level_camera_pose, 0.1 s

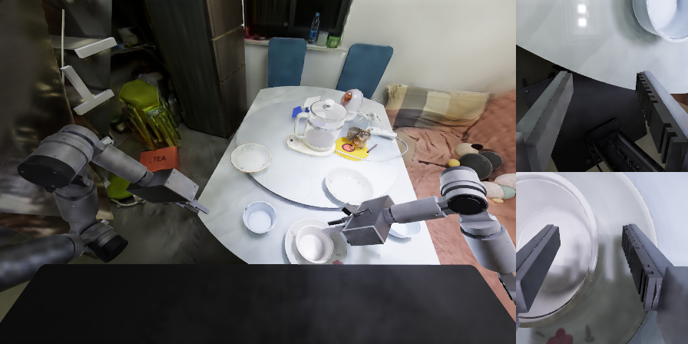R 226 541 225, -51 84 20, 69 26 68, 36. L -171 471 246, 47 88 1, 86 -45 -23, 36. Base. Head 0 50. Camera 622, 0 77 64, 100 0 0
R557635306449584520569526568036 L457618311547588501586455477036 B500500500 E500500

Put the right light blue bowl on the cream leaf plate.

R557632307449584520569526568036
